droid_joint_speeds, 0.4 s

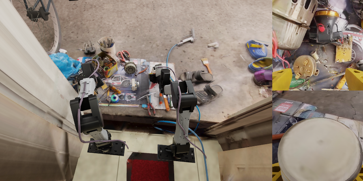R joints 11 128 64 35 -11 -5, 538 -60 29, 82 36 -46, 39 -92 -1, 49. L joints 20 92 61 -33 -2 -20, 348 338 95, 39 20 -90, 63 -77 10, 67. Camera -132 33 924, 50 3 -87, 9 -100 2

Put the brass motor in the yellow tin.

[0.00, -0.01, -0.01, 0.00, 0.00, 0.00, 0.91, 0.01, 0.02, -0.12, 0.16, 0.00, 0.00, 0.29]
